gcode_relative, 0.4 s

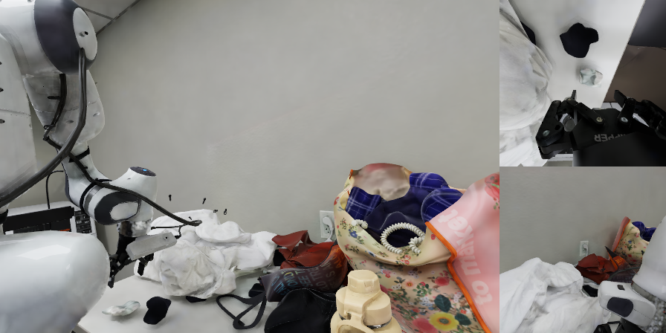R 331 360 117, -2 39 -92, -100 -4 0, 89. Camera -60 -444 427, 79 62 -1, 61 -78 -8

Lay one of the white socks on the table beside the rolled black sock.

G91 G1 X0.5 Y0.4 Z0.0 A0.0 B0.0 C0.0 S89.2
